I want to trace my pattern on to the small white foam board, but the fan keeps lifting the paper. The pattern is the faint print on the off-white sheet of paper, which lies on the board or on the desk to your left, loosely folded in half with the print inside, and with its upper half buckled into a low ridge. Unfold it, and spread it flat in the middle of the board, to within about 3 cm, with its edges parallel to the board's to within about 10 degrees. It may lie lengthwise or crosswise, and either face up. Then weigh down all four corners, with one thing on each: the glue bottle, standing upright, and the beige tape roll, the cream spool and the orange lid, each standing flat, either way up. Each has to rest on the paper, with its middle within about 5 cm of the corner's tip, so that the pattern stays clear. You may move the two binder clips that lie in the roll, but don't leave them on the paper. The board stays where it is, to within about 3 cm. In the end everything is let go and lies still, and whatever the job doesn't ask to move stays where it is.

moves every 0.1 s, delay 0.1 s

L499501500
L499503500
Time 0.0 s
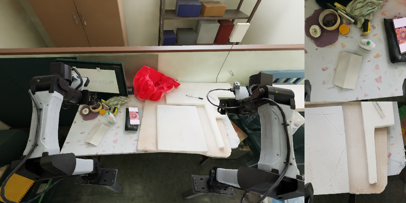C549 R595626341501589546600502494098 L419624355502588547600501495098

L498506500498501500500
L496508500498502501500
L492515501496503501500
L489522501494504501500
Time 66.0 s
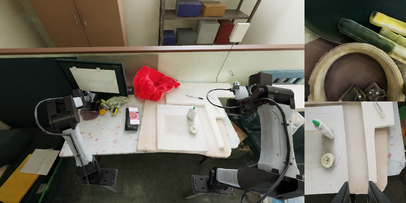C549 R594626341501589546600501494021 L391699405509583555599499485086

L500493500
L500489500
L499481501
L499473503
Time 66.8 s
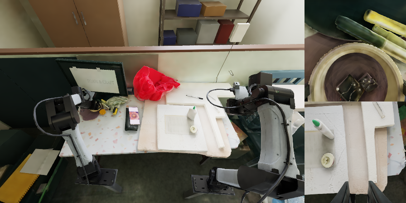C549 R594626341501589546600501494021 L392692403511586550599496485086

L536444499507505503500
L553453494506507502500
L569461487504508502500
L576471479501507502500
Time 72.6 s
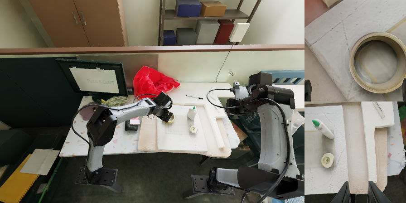C549 R594626341501589546600501494021 L514675374531585544580502440095

L426480510502497497493
L430480509503497497500
L430482508503498496494
L428484508503498497500
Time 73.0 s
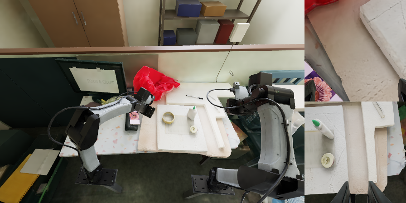C549 R594626341501589546600501494021 L488673378527585546585502447087

L425485508503498497495
L425485508503498497500
L427486507503499497495
L429488507503499497500
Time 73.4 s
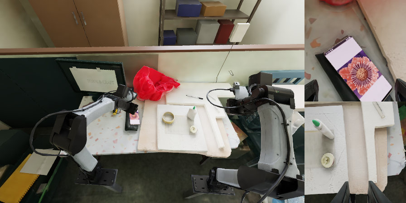C549 R594626341501589546600501494021 L461672383523585548590501456080

L431491505503500497494
L433494504503500498500
L432498504503501498495
L431503505502501498500
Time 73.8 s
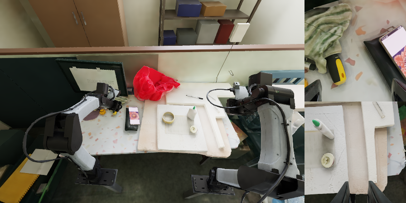C549 R594626341501589546600501494021 L435673388519584551593501463074

L437509506501501498495
L444510508502501498500
L458506511504502498500
L467504513506503499500
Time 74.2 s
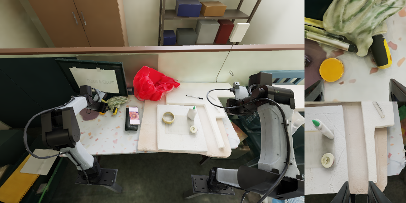C549 R594626341501589546600501494021 L413681388518586549595498468069

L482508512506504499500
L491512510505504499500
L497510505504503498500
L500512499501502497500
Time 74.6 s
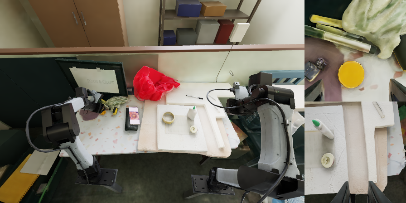C549 R594626341501589546600501494021 L409686392518583552594501467069

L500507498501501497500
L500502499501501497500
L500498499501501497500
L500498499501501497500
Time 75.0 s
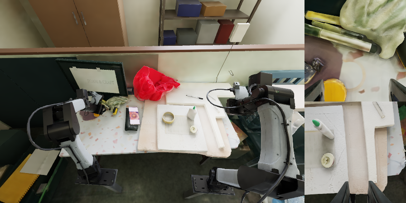C549 R594626341501589546600501494021 L409688391518584552594501466069

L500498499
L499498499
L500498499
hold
